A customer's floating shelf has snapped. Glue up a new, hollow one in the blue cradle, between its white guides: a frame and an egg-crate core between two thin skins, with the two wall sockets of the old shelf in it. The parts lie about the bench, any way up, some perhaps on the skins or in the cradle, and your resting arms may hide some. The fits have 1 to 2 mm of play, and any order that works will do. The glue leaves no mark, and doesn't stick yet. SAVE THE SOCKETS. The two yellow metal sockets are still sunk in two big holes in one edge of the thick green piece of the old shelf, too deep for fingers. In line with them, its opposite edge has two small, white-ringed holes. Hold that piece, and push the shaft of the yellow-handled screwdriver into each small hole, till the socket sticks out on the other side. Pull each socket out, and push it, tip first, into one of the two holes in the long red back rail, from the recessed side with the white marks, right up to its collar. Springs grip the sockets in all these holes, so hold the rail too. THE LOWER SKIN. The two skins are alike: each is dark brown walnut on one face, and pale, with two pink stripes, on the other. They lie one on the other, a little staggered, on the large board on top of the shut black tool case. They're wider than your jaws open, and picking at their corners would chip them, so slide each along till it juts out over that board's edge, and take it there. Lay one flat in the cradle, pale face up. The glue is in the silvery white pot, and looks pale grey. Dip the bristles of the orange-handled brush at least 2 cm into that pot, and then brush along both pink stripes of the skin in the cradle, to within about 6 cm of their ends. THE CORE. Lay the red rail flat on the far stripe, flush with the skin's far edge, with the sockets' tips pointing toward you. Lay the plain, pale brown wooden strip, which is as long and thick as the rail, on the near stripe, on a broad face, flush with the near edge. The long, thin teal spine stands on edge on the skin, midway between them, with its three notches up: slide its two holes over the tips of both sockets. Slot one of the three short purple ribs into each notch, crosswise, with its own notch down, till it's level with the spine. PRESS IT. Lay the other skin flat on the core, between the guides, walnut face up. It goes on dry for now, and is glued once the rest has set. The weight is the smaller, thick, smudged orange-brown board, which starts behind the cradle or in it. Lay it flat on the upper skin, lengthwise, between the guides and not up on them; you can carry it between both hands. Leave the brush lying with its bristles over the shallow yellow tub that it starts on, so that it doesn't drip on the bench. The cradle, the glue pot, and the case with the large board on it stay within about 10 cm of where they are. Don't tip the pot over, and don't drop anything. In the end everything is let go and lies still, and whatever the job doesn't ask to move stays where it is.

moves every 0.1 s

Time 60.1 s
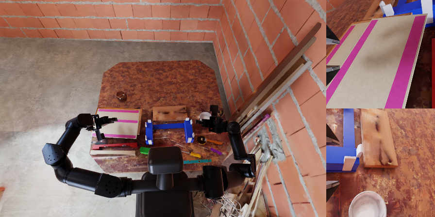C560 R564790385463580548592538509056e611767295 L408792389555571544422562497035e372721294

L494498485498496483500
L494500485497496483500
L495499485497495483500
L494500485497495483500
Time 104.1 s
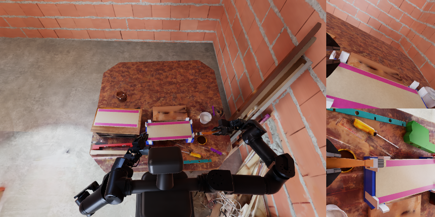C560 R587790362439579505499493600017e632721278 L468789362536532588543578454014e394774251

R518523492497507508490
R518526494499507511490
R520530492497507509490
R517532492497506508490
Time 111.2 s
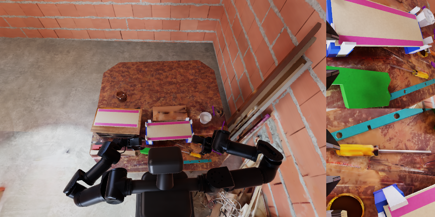C560 R567815338483598503530502595041e629724294 L464801347564574520502525403047e384765265

R485504496499499494500 L498513496493506501500
R487504498499499495500 L499511497494504501500
R490504498498500496500 L500510497495504501500
R492504498499500497500 L500511496494504500500
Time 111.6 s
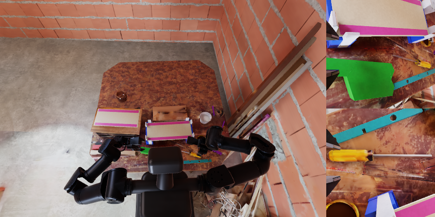C560 R562816336490599502530501595041e625726304 L463806345564576509495516401047e384765268

R492504498499500497500 L500512496494504500500
R493505497498500497500 L500511497495504500500
R493504499499499498500 L501509497496503500500
R494504499499500498500 L501508498497502500500
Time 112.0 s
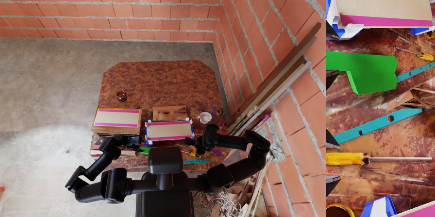C560 R560817335494600501530501595041e622728309 L463810344564577500490509401047e384766271

R496503499e494496513 L501507498497502500500
R497503499500500498500e495494511 L501507499498502500500
R499502501 L502506499498502500500
R497502501 L502506498
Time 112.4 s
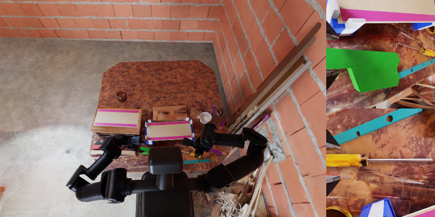C560 R559818334496600501530500595041e620727313 L463813343564577496487505401047e385767272

R498502500499500499500 L502505499499501500500
R498502499 L501505499498501500500
R498502499 L501505499
R498502499499500499500e496494508 L501504500499501499500
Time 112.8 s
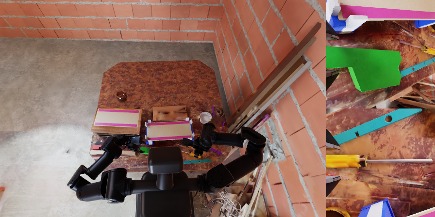C560 R558819334497600500530501595041e619727314 L463815343563577494486503401047e385767273

R498502499e495492509 L502504499
R499501502 L502504499499501500500
R499501502 L502503499
R498502501500500499500 L501503500499501500500
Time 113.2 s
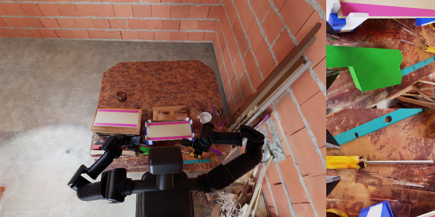C560 R558819334498600500530501595041e618725316 L464816342563577492485502401047e386768273

R498502500 L501504499
R499502499 L501504499499501500500
R499502498499500499500e495493507 L501504499499502499500
R499502499e494492509 L502503500499501499500
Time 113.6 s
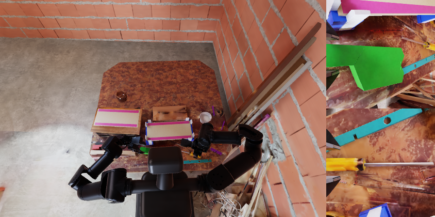C560 R557820333499600499531501595041e617725318 L463818342563577490483501401047e386768274

R500501502 L502503499498501500500
R499500502 L501502499
hold
hold
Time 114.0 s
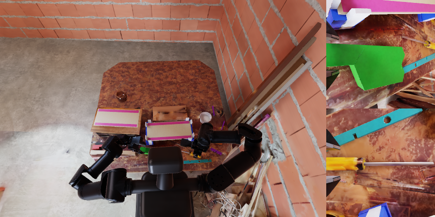C560 R557820333500600499530501595041e616724319 L464818342563577488483499402047e387769274

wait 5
R500507500 L503506500
R500512500 L505511499
R501513497 L505511498501499500500
R500513497 L504511499
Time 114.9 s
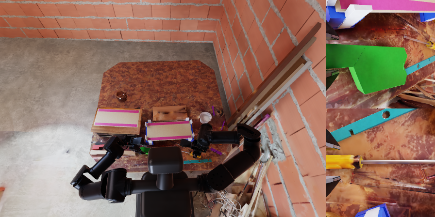C560 R557824334499600500530500595041e616725320 L465822342563577490483500401047e388770274

R500515498 L504513498
R500510497 L503509498
R500509497 L503508498
R500511499 L504510499
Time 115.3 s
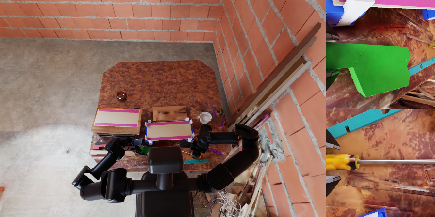C560 R557828334499600500530500595041e615727320 L467826341563577490483500401047e389772274

R501509498499500500460 L503508499499500500460
R500504497499500500460e498498503 L501502500499500500460
R500501499500500500472e498497503 L500500500500500500460
R500500499500500499476 L500500500500500500460
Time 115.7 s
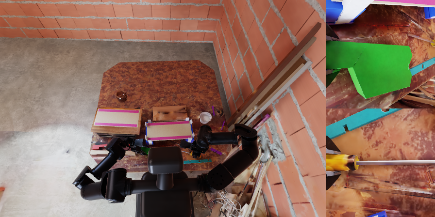C560 R557830334500600499531501595024e614727321 L467827341563577489483500401040e390772274

R500500499500500500476 L500500500500500500460
R500501499500500500476
R500495500 L500494500
R500490499 L500488500
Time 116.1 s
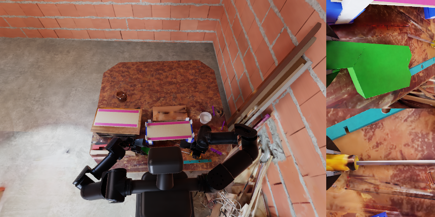C560 R557829333500600499531501595024e614726321 L467826341563577489483500401040e390772274

R500486501 L500484500
R500490502 L499489501
R500491503 L499489501
R500489501 L498487501
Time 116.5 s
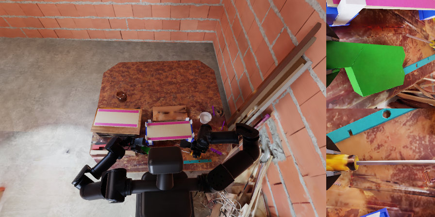C560 R557825333500600499531501595024e615725321 L467822341563577489483499401040e389771274

R500487502 L499484501
R500487502 L499484502
R500487502 L499484502
R500491502 L500488501
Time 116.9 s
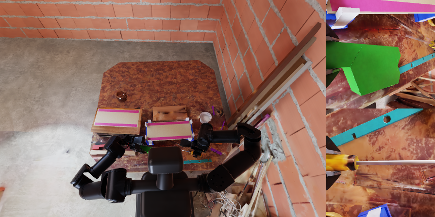C560 R557821333500600499531501595024e616723320 L467816341563577489483499401040e388770275

R500495502e499492502 L500487501
R500498500e499492502 L500485500
R500498501 L500483501
R499498501 L500485501
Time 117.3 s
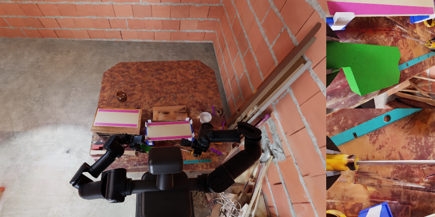C560 R557820334500600499531501595024e616721320 L467811341563577489483499401040e387769276

L500486501
L500487501
L500488501
L500492501
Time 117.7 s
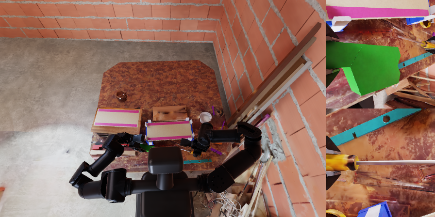C560 R557820334500600500531500595024e615721320 L467807341563577489483499401040e387768276

L500493500
L500492500
L500491500
L500492501
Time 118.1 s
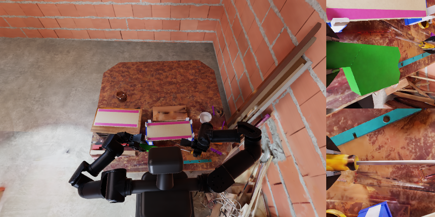C560 R557820334500600500531500595024e615720321 L467805341563577489483499401040e386768277

Re498495502 L500493501
Re498494502 L500493501
L500493500
L500493500
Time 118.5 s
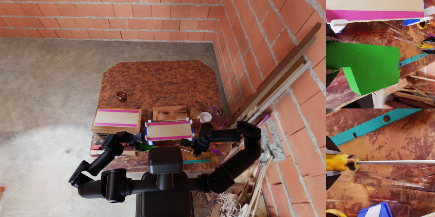C560 R557820334500600500531500595024e615719321 L467803341563577489483499401040e386768278

L500494500
L500494500
L499494500
L499494500
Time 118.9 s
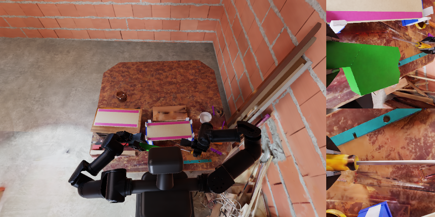C560 R557820334500600500531500595024e615719321 L467801341563577489483500401040e386767278

L500495501
L500495500
L500494500
L500494500
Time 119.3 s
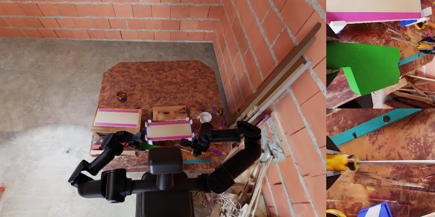C560 R557820334500600500531500595024e615719321 L467800341563577489483499401040e386767278

L500495501
L500496500
L500497500
L500498500
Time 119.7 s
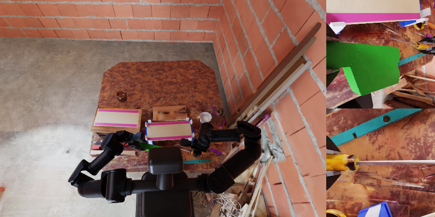C560 R557820334500600500531500595024e615719321 L467799341563577489483500401040e386767278

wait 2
L499504499500500498490
L499511498500500497490
L499516497498500497490
L500512497
